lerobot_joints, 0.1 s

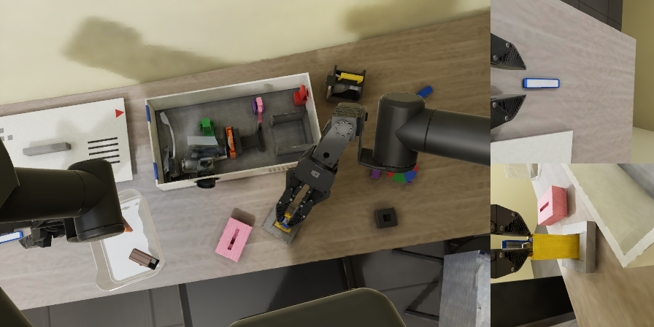R joints 112 -131 -76 -99 155 17 -63, 220 -61 99, -60 50 -63, -64 -77 0, 16. L joints 79 149 21 -107 -111 -71 -2, 285 506 51, -6 70 -71, 100 8 0, 33. Camera 202 34 990, 16 -3 -99, -16 -99 0
{"right_j1.pos": 111.6, "right_j2.pos": -131.1, "right_j3.pos": -76.3, "right_j4.pos": -98.9, "right_j5.pos": 155.2, "right_j6.pos": 17.0, "right_j7.pos": -63.4, "right_grip.pos": 15, "left_j1.pos": 78.6, "left_j2.pos": 149.3, "left_j3.pos": 20.8, "left_j4.pos": -107.4, "left_j5.pos": -110.7, "left_j6.pos": -70.5, "left_j7.pos": -1.6, "left_grip.pos": 30}

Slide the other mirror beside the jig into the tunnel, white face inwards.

{"right_j1.pos": 111.6, "right_j2.pos": -131.0, "right_j3.pos": -76.3, "right_j4.pos": -99.0, "right_j5.pos": 155.2, "right_j6.pos": 16.9, "right_j7.pos": -63.3, "right_grip.pos": 26, "left_j1.pos": 78.9, "left_j2.pos": 149.1, "left_j3.pos": 20.4, "left_j4.pos": -107.0, "left_j5.pos": -111.2, "left_j6.pos": -70.0, "left_j7.pos": -1.5, "left_grip.pos": 29}
